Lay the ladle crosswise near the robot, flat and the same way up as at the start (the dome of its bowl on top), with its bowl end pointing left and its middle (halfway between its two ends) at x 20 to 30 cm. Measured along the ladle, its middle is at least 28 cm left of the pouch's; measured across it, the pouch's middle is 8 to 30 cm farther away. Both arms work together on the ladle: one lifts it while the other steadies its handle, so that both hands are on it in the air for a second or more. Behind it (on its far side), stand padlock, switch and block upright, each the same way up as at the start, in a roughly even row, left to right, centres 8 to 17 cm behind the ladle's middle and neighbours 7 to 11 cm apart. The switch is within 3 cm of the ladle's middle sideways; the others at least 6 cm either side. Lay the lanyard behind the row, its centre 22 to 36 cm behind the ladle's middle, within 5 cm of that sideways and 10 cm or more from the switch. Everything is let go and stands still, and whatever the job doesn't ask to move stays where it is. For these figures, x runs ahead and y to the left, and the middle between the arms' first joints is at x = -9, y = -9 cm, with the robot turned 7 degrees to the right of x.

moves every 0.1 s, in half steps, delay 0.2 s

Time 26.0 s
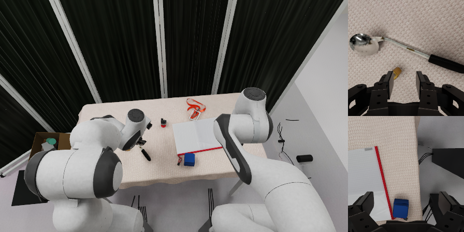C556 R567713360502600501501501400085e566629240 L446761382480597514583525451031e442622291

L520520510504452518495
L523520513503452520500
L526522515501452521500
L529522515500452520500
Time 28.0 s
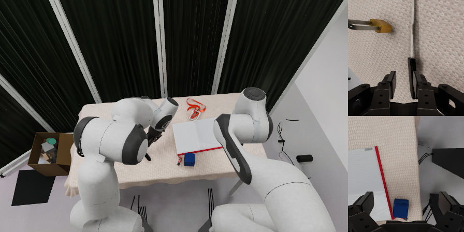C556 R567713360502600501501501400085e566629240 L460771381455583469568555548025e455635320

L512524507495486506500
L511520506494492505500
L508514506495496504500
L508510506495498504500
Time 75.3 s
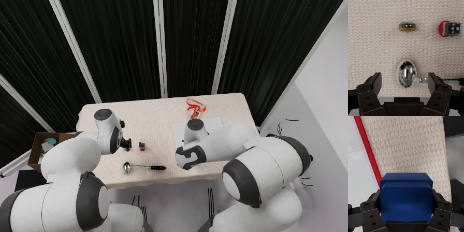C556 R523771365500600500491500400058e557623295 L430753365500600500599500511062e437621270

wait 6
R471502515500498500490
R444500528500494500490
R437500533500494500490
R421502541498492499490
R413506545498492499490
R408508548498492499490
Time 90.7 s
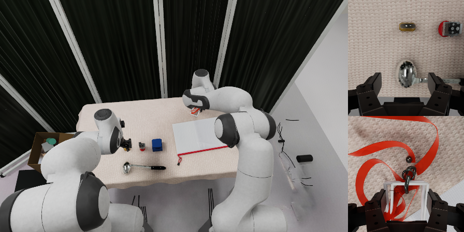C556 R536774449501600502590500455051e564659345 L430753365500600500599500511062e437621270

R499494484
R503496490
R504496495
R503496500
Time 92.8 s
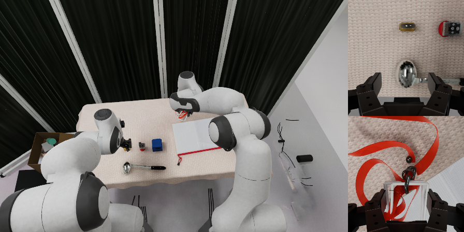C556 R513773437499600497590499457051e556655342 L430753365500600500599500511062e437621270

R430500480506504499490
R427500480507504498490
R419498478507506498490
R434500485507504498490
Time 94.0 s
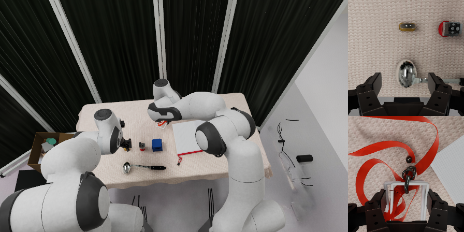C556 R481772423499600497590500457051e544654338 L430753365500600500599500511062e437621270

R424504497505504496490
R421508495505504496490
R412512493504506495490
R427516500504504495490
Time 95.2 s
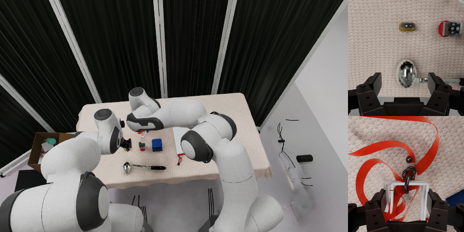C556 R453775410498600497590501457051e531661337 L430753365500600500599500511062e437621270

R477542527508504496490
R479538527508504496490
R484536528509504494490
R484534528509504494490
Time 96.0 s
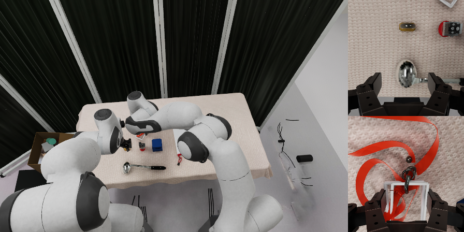C556 R451782410499600496590499456051e529666339 L430753365500600500599500511062e437621270

R485522529510502497490
R485520529510502497490
R485518529510502497490
R487518528510502497490
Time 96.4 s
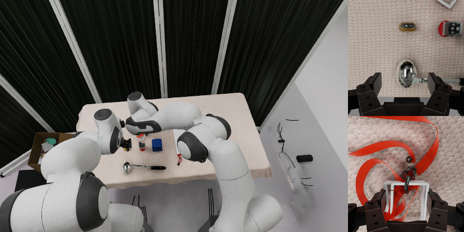C556 R451783410499600495590499456051e528667339 L430753365500600500599500511062e437621270

R486516525510502497490
R488512519506502499490
R493508510
R499506504
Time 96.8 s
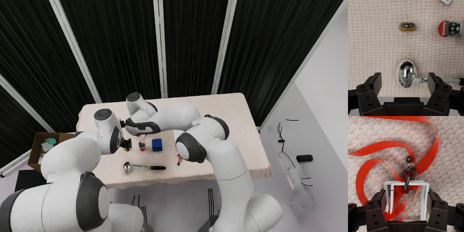C556 R449785413500600499590500456051e527669339 L430753365500600500599500511062e437621270

R504504501
R504502498
R505502496
R505502496
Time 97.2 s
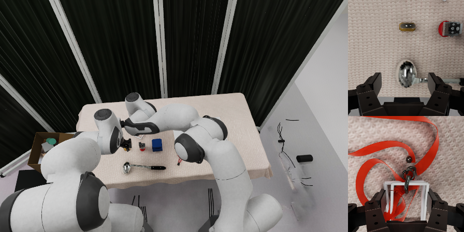C556 R448785414500600500590500456051e526670340 L430753365500600500599500511062e437621270

R505502496
R505502496
R505502496
R505502496
R505500496
R505500496500500500526
R505500496500500500526
R505500496500500500526
R502498497500500500519
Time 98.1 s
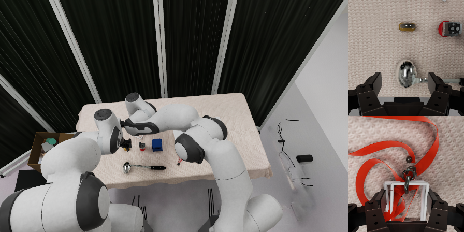C556 R449786414500600500590500455057e526670340 L430753365500600500599500511062e437621270

R496490499502500501510
R492486501
R492486501
R493486500
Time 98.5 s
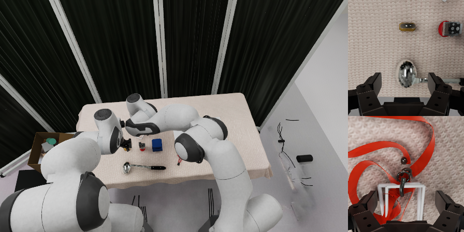C556 R450787413501600499589499455076e526671340 L430753365500600500599500511062e437621270

R496488499
R498490499
R500494497
hold
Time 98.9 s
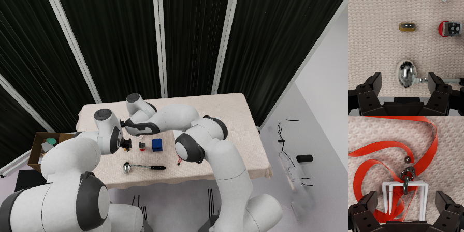C556 R449786414500600500590500455076e526670340 L430753365500600500599500511062e437621270

R504502495
R504478495
R502454497
R504414498
R505384496
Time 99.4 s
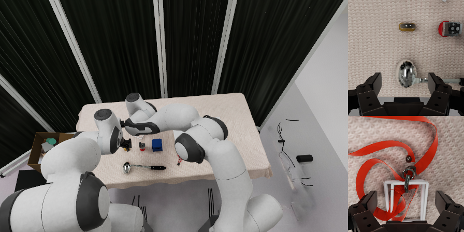C556 R448784414499600500589501455076e527668339 L430753365500600500599500511062e437621270

R508366493
R508358489
R510400487
R509446484493502502500
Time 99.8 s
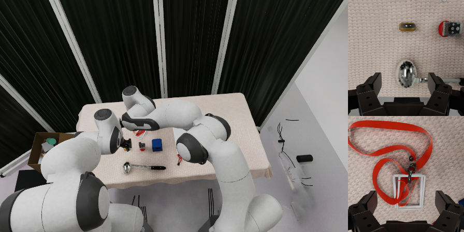C556 R448766415501600503590501456076e528662336 L430753365500600500599500511062e437621270

R508486483490502503500
R507510485490500503500
R504514488490500503500
R500510490492500504500
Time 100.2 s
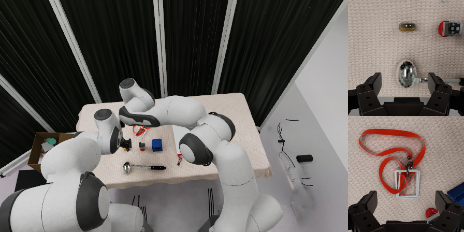C556 R449758415502600504590500456076e530657333 L430753365500600500599500511062e437621270

R498504496493500502500
R496502499
R496500502
R495500504
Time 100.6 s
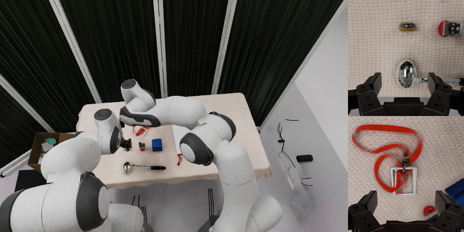C556 R450760413501600500589499455076e530657334 L430753365500600500599500511062e437621270

R494500505
R495500506
R495500506
R495500506
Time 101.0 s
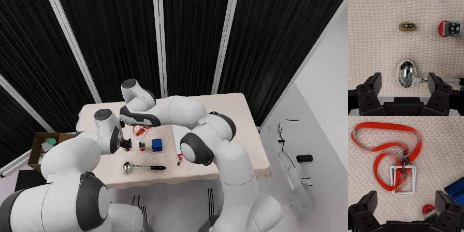C556 R450759413501600500590499455076e530657334 L430753365500600500599500511062e437621270

R496502505
R496502502
hold
hold
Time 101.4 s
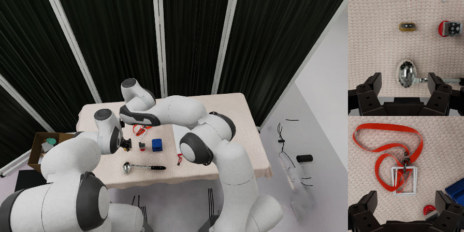C556 R449759414500600500589499455076e530658334 L430753365500600500599500511062e437621270

hold
hold
hold
hold
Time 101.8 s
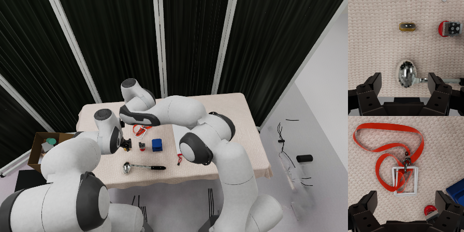C556 R449760414500600499589499455076e530658334 L430753365500600500599500511062e437621270

hold
hold
hold
hold
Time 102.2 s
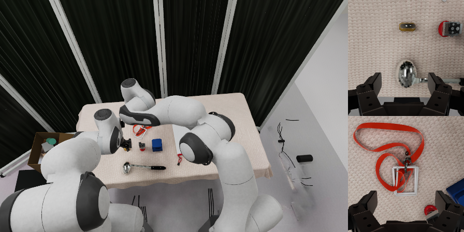C556 R449760413500600499590499455076e530658334 L430753365500600500599500511062e437621270

hold
R504500501
R504500501
R504500501
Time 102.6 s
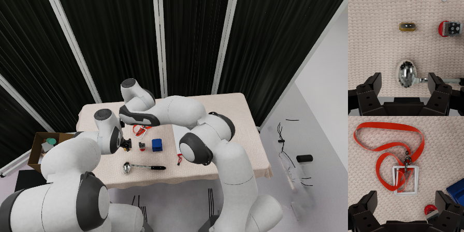C556 R449760413500600499590499456076e530658334 L430753365500600500599500511062e437621270

hold
hold
hold
hold
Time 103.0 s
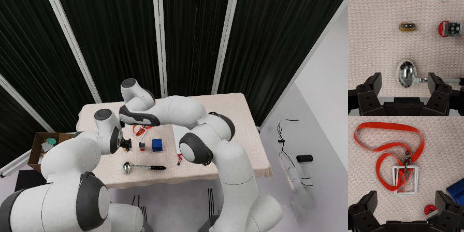C556 R449760413500600499590499455076e530658334 L430753365500600500599500511062e437621270

done
